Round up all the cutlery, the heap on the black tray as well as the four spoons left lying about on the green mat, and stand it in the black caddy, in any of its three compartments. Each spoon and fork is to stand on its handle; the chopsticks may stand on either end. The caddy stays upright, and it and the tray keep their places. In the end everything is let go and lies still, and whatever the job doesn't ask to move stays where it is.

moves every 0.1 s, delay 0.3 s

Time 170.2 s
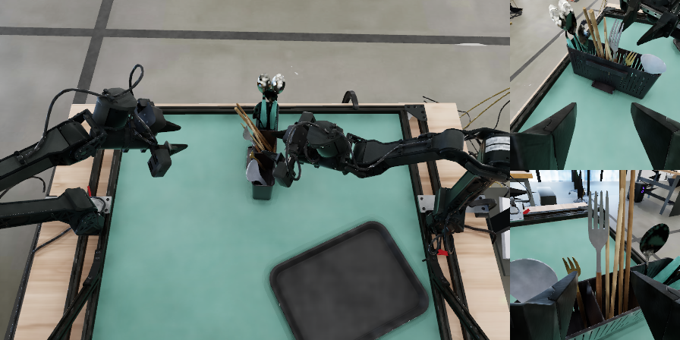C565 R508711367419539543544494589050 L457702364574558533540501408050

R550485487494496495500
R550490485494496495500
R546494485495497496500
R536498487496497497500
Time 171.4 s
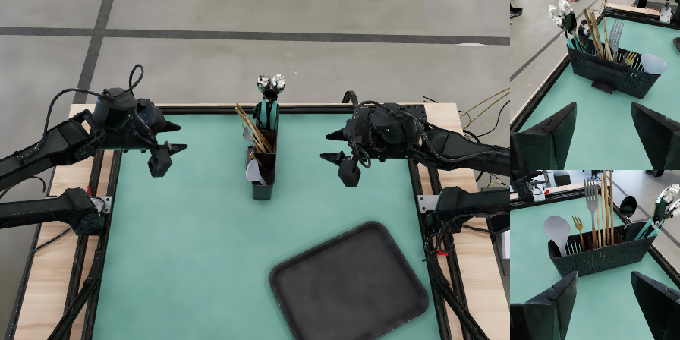C565 R540701360420553530536502593050 L457702364574558533540501408050

hold
hold
hold
hold
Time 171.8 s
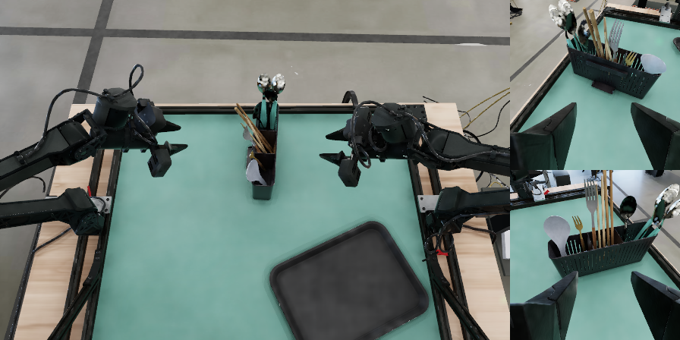C565 R540701360420553530536502593050 L457702364574558533540501408050

hold
hold
hold
hold
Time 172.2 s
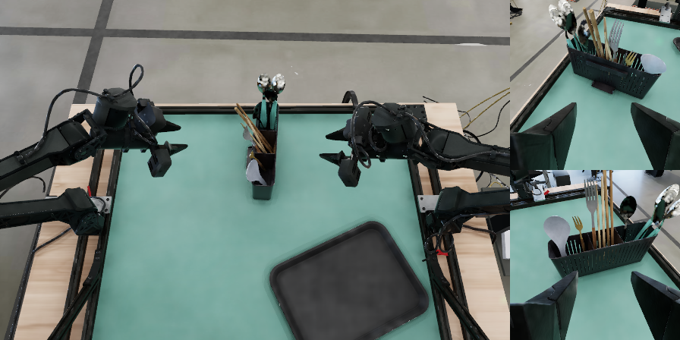C565 R540701360420553530536502593050 L457702364574558533540501408050

hold
hold
hold
hold
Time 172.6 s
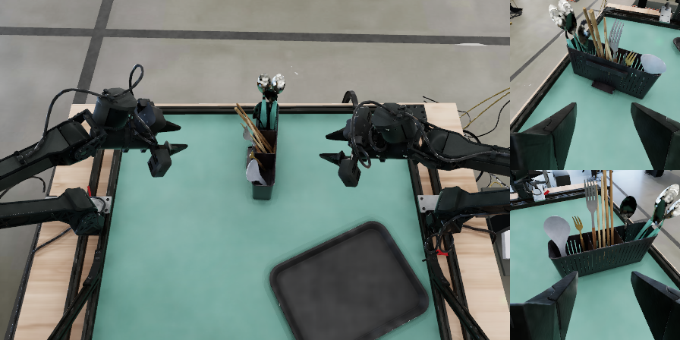C565 R540701360420553530536502593050 L457702364574558533540501408050

done
